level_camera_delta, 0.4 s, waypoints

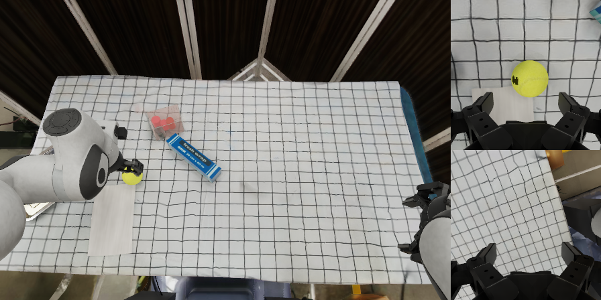R 373 542 49, 0 100 0, -34 0 -94, 85. L -312 753 223, -2 100 -1, 100 2 -2, 85. Camera 849, 0 93 37, 100 0 0

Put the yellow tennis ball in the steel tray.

R500500500 L505508511501498498501
